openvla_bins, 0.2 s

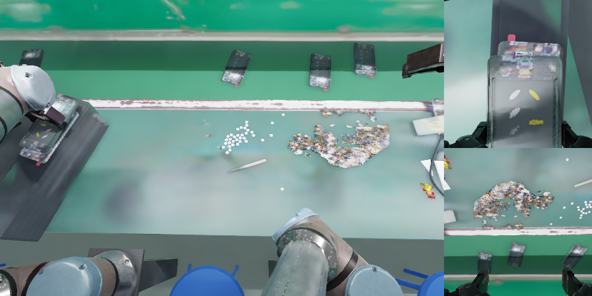R 366 -135 414, 4 -9 99, -100 -2 4, 87. L -498 -72 688, 1 39 92, -96 -26 12, 86. Camera 754, -1 -41 -91

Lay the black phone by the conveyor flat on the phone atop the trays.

128 128 128 128 128 128 255 128 128 128 129 128 128 134
